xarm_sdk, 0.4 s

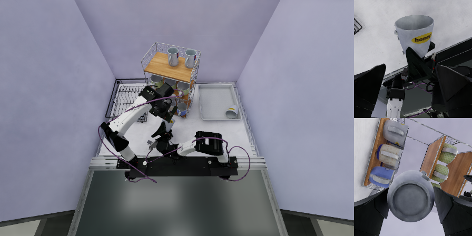R 214 82 153, 95 29 -11, 0 36 93, 79. L 225 86 258, 24 -16 -96, -52 -86 1, 91. Camera -181 -1 956, 50 0 -87, -1 -100 -1
right.set_servo_cartesian([214.2, 82.2, 153.1, 96.8, 20.2, 109.6])
right.set_gripper_position(732)
left.set_servo_cartesian([224.8, 86.2, 257.9, 179.4, -16.9, -30.9])
left.set_gripper_position(848)

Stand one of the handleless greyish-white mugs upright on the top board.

right.set_servo_cartesian([218.4, 93.3, 192.7, 94.6, 19.5, 107.0])
right.set_gripper_position(351)
left.set_servo_cartesian([224.9, 86.1, 258.0, 179.4, -16.9, -30.9])
left.set_gripper_position(850)
